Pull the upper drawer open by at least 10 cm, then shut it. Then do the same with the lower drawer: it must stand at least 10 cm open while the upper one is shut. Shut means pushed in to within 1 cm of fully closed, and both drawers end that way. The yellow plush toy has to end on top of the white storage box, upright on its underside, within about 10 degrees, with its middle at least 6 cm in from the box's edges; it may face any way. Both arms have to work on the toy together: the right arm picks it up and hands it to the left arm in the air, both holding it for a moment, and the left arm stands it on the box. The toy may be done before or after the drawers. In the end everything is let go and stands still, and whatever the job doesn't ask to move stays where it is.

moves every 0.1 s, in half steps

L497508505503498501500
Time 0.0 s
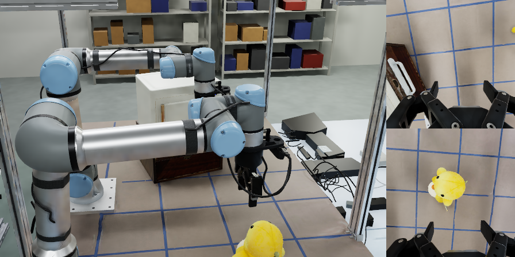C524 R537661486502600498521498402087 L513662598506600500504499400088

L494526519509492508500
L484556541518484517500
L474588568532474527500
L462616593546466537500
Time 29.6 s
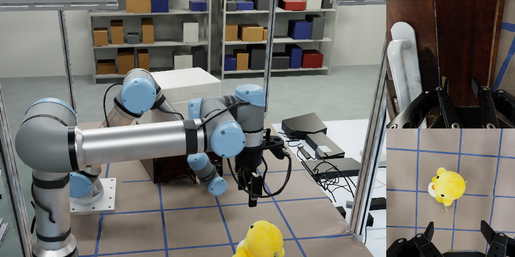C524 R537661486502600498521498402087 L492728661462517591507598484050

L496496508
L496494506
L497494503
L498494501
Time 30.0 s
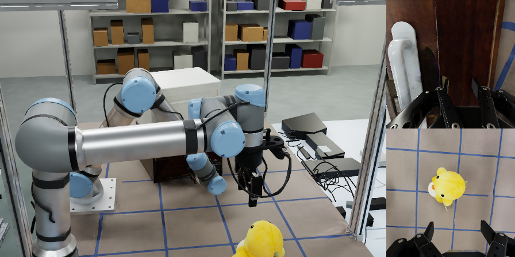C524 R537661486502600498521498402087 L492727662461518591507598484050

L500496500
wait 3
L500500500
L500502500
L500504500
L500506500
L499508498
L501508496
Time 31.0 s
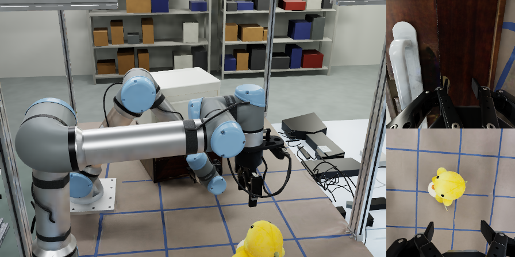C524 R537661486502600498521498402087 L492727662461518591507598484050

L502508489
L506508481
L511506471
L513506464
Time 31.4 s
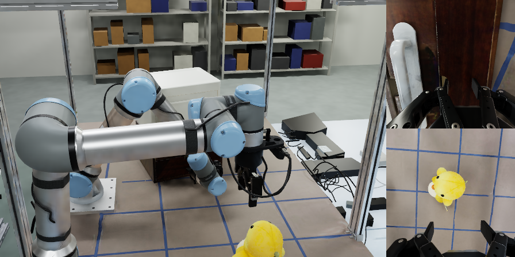C524 R537661486502600498521498402087 L493728661461517591507598484050

L516506461
L516504459
L517504456
L517504456
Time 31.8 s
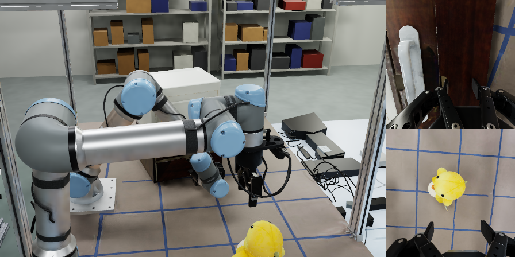C524 R537661486502600498521498402087 L494728656461517591507598484050

L516504454
L516504454
L516504454
L516504454
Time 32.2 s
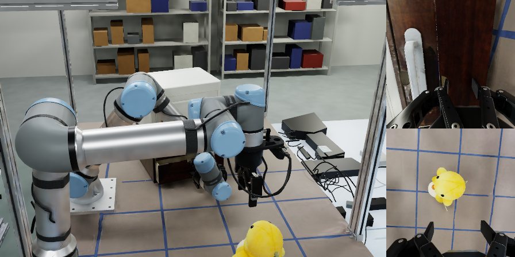C524 R537661486502600498521498402087 L496728652461518591507598484050

L517504456
L517504456
L514504466
L512504466
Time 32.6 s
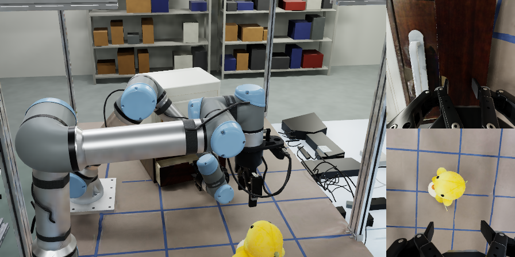C524 R537661486502600498521498402087 L498728647461518591507598484050

L511504469
L511504471
L511504471
L509504472
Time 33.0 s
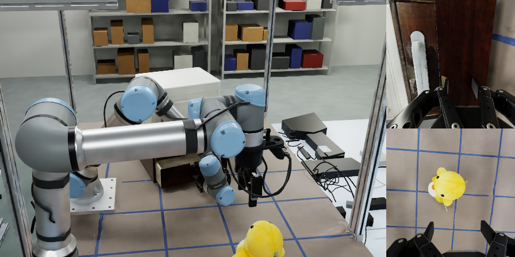C524 R537661486502600498521498402087 L500728644461518591507598484050

L510504473
L509504476
L507504477
L508504478
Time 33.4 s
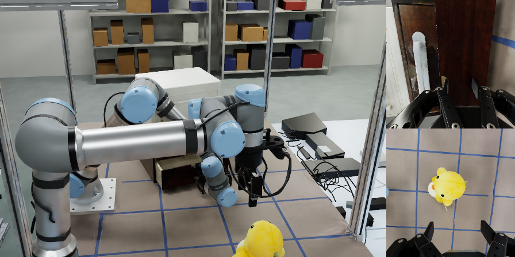C524 R537661486502600498521498402087 L501728641461518591507598484050

L506504481
L506504481
L505504484
L505502484
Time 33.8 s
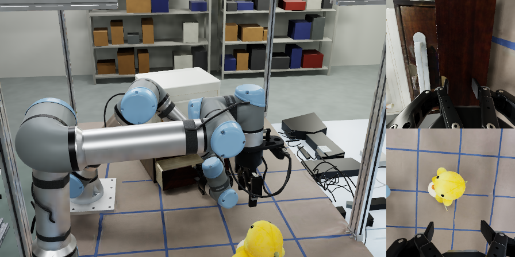C524 R537661486502600498521498402087 L502728640461518591507598484050

L504502486
L504502486
L504502488
L504502488
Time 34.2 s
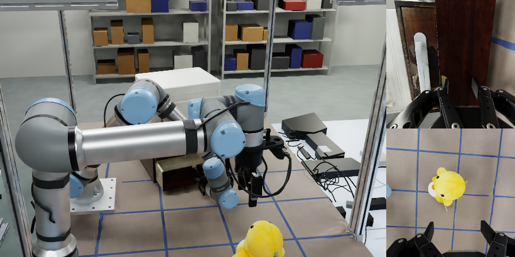C524 R537661486502600498521498402087 L502728638461518591507598484050

L504504488
L504502488
L502502489
L502502489
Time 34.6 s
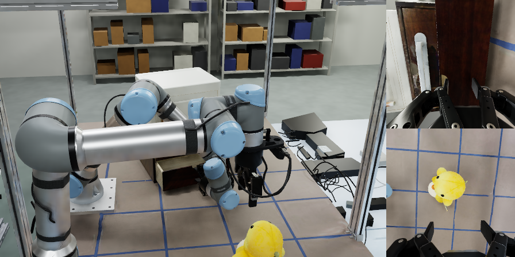C524 R537661486502600498521498402087 L502728637461518591507598484050

L502502489
L502502489
L504502488
L502502489
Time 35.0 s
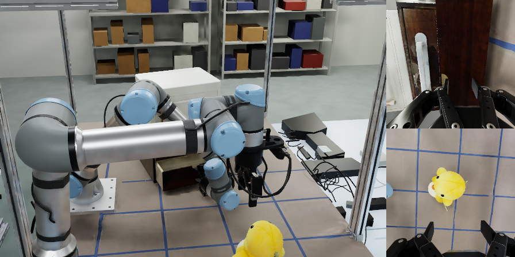C524 R537661486502600498521498402087 L503728637461518591507598484050

L503502491
L502502493
L503504495
L501504496
L501504496
L501502496
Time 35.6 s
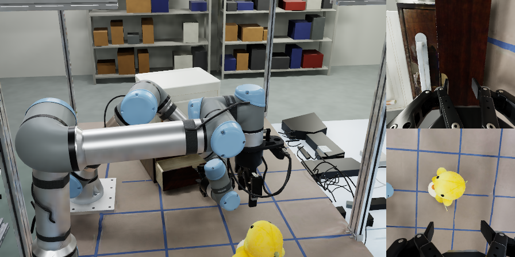C524 R537661486502600498521498402087 L503728636461518591507598484050

hold
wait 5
L497494505
L495488510
L493488517
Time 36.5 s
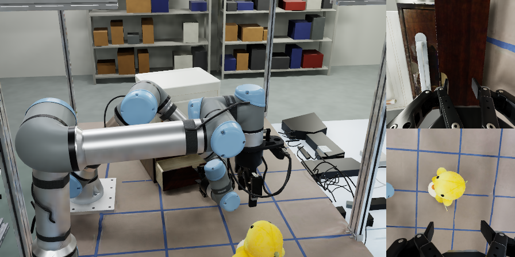C524 R537661486502600498521498402087 L503728635461518591507598484050

L491488522
L490492527
L490494527
L491496522
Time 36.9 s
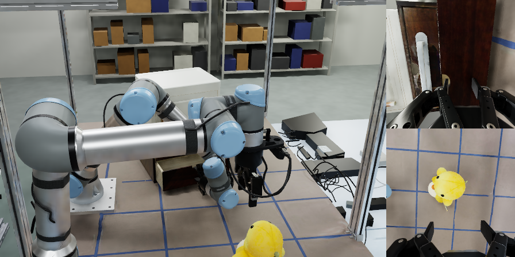C524 R537661486502600498521498402087 L502727638461517591507598484050

L493500517
L496504512
L498506507
L499506504
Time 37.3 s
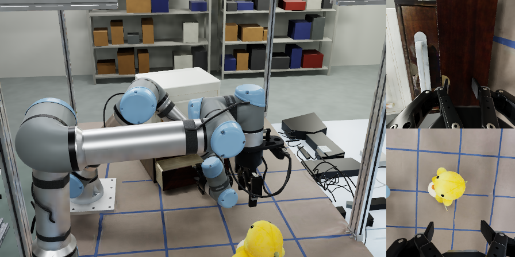C524 R537661486502600498521498402087 L501727640461518591507598484050

L499506503
L499508503
L500508500
L501506497
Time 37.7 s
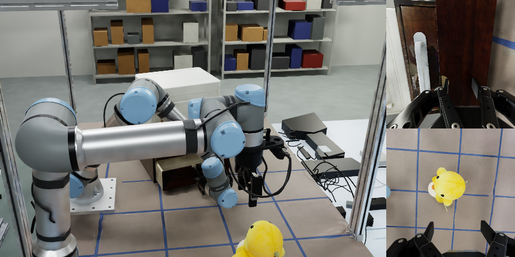C524 R537661486502600498521498402087 L501728640462518591507598484050

L503506495
L501506491
L502506489
L501506491
L501506491
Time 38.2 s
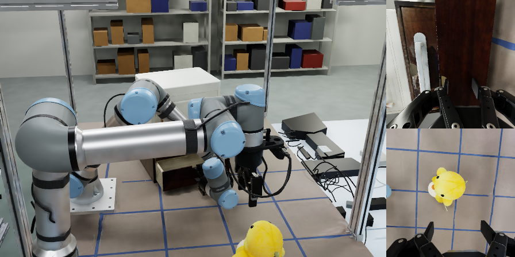C524 R537661486502600498521498402087 L502728639462518591507598484050

L501504491
L501504491
L501504491
L501504491
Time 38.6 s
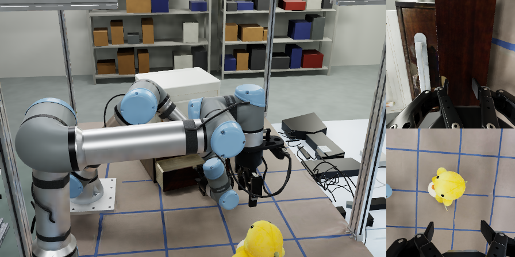C524 R537661486502600498521498402087 L502728638462518591507598484050

L501504491
L501504491
L501504491
L501504491
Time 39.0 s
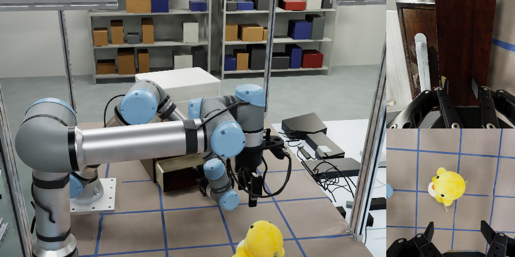C524 R537661486502600498521498402087 L503728637462518591507598484050

L501504491
L500504494
L500504494
L500504494
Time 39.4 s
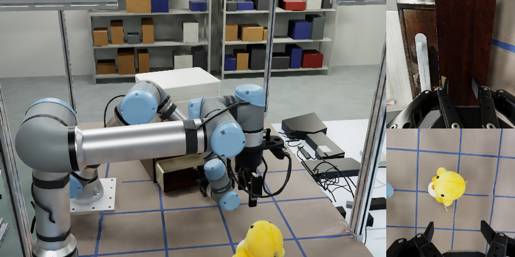C524 R537661486502600498521498402087 L503728636462518591507598484050

L502504493
L502504493
L500504494
L499504496
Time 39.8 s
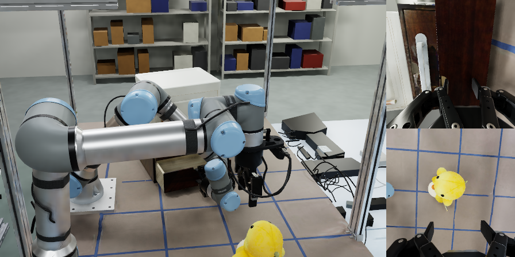C524 R537661486502600498521498402087 L503728635462518591507598484050

L499504498
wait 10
L496500501
L496498506
L492496513
L488496521
L485496530
L482496535
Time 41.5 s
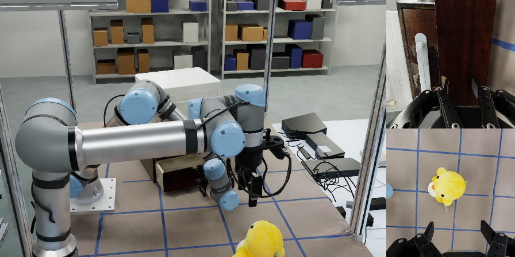C524 R537661486502600498521498402087 L502728637462517591507598484050

L482496540
L481498542
L481498542
L481498542
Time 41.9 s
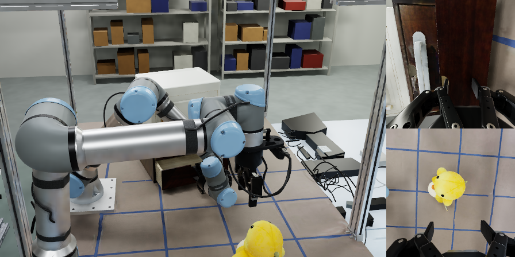C524 R537661486502600498521498402087 L500728642462517591507598484050

L481498542
L481498542
L481498544
L481498544
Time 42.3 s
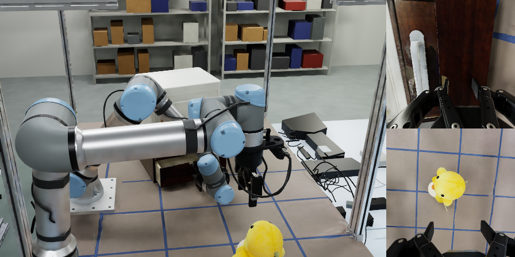C524 R537661486502600498521498402087 L498728647462517591507598484050

L481498544
L481498544
L481498542
L481498542
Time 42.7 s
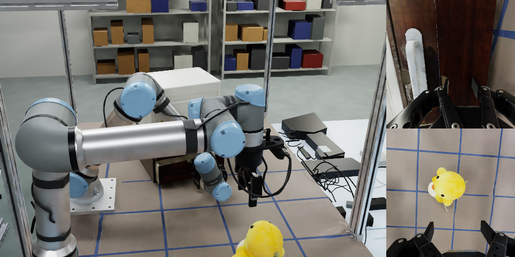C524 R537661486502600498521498402087 L496728652462518591507598484050

L481498542
L481498542
L481498542
L481498542
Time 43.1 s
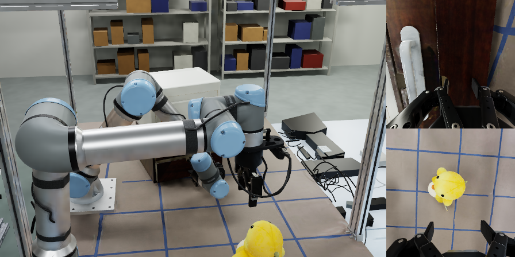C524 R537661486502600498521498402087 L494728657462518591507598484050

L483498537
L486498532
L486498528
L489496525
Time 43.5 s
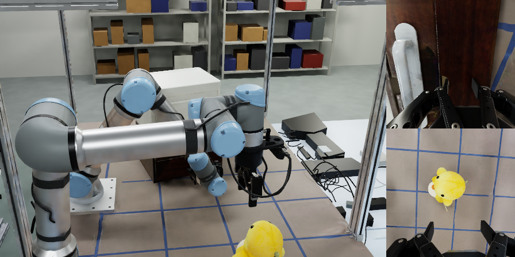C524 R537661486502600498521498402087 L492728661462518591507598484050

L491496518
L494496513
L499498503
L503498495
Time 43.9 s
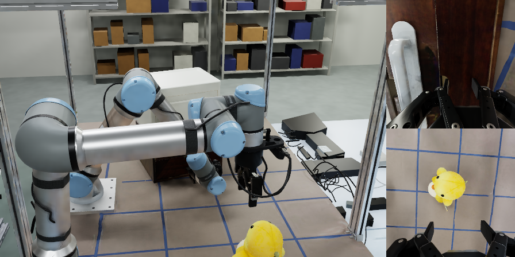C524 R537661486502600498521498402087 L492727662461518591507598484050

L507498483
L510498473
L516498465
L516498461
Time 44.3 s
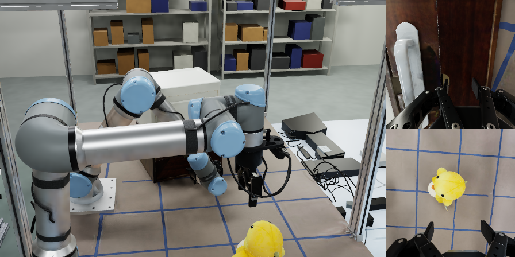C524 R537661486502600498521498402087 L493727660461518591507598484050

L518496458500500500511
L518494458500500500511
L514494468500500500512
L513494470500500500519
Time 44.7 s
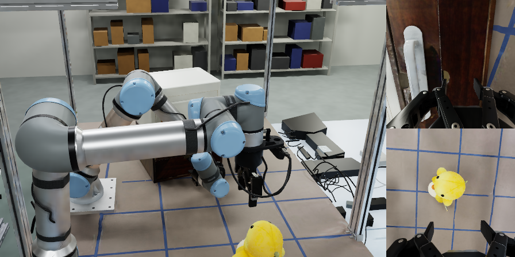C524 R537661486502600498521498402087 L495726655461518591507598484058

L512492473500500500512
L510492473500500500508
L511488471500500500512
L513486468500500500507
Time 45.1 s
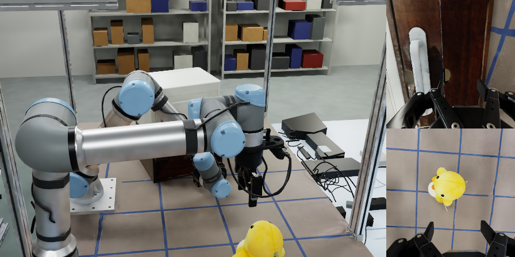C524 R537661486502600498521498402087 L496725652461518590507598484068

L514482466500500500508
L516478465500500500508
L516474465500500500509
L516472465500500500507
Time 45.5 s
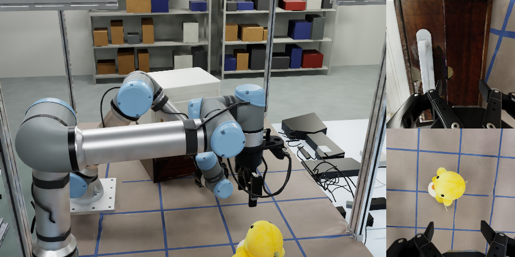C524 R537661486502600498521498402087 L498723648461518590507598484076

L512478473500500500505
L508484480
L504490488
L502494493
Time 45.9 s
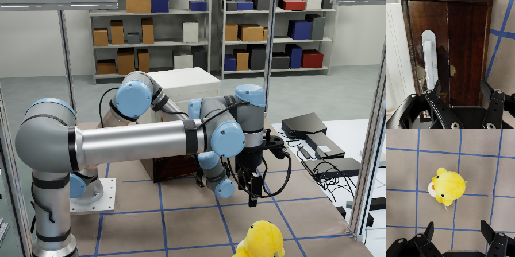C524 R537661486502600498521498402087 L499721646461518590507598484080

L501496496
hold
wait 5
L496498501501496496500
L494494502503492491500
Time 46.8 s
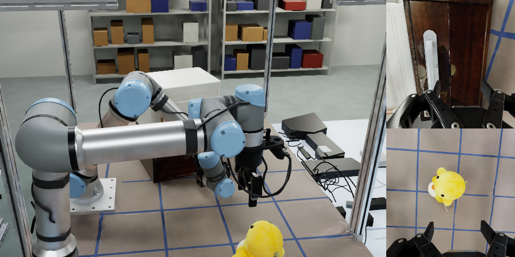C524 R537661486502600498521498402087 L499720645461518590508598484080

L491488499503486484500
L489482498504480475500
L485478494506474468500
L482472491508468461500
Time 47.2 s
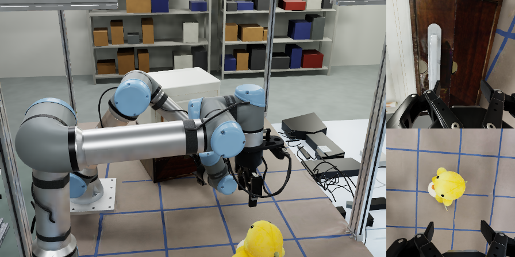C524 R537661486502600498521498402087 L497719645457519588515598486080

L478466486510460454500
L477462482512454449500
L475456477513448445500
L475452470516442442500
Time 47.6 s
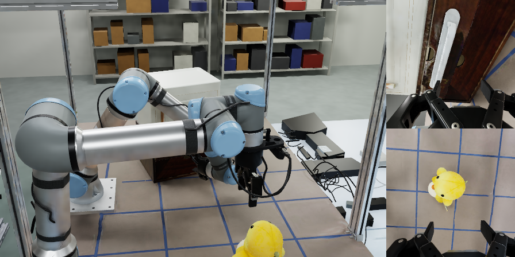C524 R537661486502600498521498402087 L494714643446526580538592496080

L475448464519436437500
L475442458523428435500
L477438451526422434500
L479432444528416434500
